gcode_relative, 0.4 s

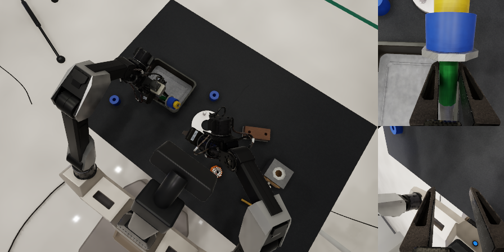R 302 52 170, -3 68 -73, 13 -72 -68, 39. L 377 218 109, 14 -71 -69, -99 -8 -11, 18. Camera 208 -21 855, 18 13 -98, 59 -80 0

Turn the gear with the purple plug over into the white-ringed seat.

T1 G91 G1 X16.6 Y-57.0 Z-36.0 A-2.0 B17.8 C-26.6 S51.2
T2 G91 G1 X20.7 Y33.7 Z-51.7 A9.1 B4.4 C-1.4 S0.0
